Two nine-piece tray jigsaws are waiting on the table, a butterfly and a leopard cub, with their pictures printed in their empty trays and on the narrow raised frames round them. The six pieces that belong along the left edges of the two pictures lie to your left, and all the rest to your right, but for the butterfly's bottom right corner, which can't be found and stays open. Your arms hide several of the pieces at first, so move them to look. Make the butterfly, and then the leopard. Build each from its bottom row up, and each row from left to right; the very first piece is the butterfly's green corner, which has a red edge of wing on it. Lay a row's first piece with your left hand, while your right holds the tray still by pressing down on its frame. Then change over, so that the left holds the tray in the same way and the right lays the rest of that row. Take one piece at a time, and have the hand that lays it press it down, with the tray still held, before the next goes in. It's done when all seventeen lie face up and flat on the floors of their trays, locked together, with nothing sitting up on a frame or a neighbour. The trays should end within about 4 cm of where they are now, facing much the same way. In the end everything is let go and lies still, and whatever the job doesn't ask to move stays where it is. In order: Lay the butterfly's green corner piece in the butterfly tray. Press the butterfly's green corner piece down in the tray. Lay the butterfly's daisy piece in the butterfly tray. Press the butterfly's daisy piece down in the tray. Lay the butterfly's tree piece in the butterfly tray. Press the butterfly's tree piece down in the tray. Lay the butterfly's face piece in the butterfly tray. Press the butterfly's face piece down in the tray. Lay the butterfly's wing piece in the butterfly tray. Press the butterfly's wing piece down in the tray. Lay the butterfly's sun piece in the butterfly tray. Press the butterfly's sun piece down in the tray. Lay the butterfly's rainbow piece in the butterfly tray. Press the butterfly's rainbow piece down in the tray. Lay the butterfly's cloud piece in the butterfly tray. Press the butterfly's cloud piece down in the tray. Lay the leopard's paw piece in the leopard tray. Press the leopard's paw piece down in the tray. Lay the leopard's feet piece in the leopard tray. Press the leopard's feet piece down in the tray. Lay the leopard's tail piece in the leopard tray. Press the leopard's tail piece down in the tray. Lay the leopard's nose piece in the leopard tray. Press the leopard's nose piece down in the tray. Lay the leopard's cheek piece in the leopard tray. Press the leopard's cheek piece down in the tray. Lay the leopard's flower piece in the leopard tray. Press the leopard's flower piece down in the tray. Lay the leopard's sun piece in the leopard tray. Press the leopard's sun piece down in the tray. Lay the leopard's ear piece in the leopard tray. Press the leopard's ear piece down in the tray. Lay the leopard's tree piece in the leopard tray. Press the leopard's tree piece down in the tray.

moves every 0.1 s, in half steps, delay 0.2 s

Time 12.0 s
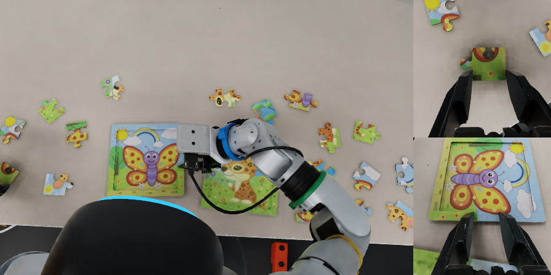C572 R487670293426567497496500600031e550635259 L404667282532582547584499446039e412624222

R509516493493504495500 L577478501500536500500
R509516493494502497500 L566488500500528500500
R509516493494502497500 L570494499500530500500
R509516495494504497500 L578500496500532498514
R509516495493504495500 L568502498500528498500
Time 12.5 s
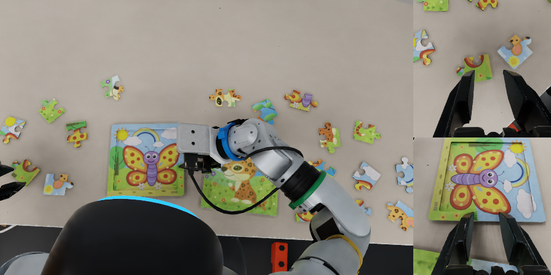C572 R487670293426567497496500600031e550635259 L416662283541582540570500429034e412622222

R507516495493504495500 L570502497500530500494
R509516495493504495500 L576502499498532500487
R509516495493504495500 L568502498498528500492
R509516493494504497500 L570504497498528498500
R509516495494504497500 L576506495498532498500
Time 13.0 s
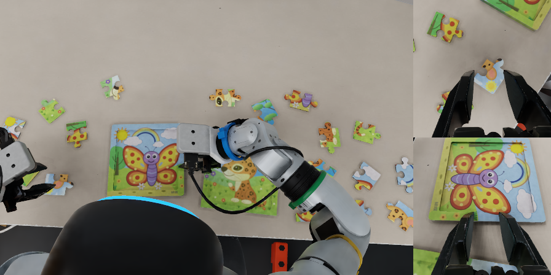C572 R487670293426567497496500600031e550635260 L431662283549582530552500415035e411622224

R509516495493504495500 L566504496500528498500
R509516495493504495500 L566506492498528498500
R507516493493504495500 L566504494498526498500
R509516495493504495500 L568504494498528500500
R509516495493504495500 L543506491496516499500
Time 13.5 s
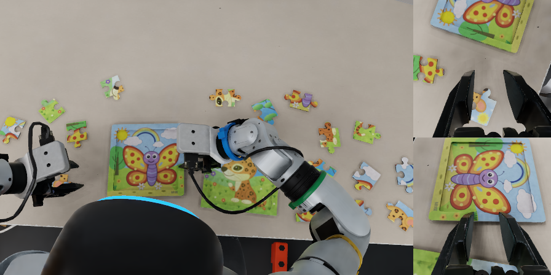C572 R487670293426567497496500600031e550635259 L445662283554582519533501405035e409622230

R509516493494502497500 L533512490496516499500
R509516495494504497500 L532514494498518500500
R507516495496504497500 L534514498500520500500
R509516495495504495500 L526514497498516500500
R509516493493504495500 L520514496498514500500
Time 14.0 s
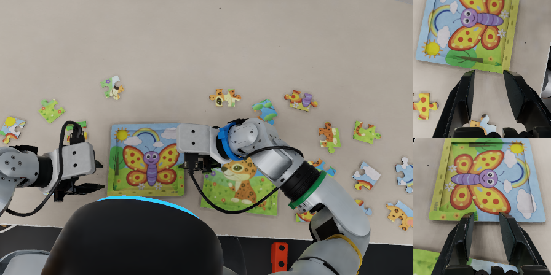C572 R487670293426567497496500600031e550635260 L455662282557582510517500402035e409622238

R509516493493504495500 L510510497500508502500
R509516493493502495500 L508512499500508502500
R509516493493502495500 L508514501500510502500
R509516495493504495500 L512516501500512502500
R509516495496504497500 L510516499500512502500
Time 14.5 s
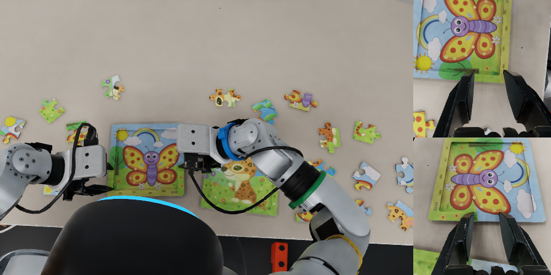C572 R487670293426567497496500600031e550635259 L458664282558582504509499400035e409623241

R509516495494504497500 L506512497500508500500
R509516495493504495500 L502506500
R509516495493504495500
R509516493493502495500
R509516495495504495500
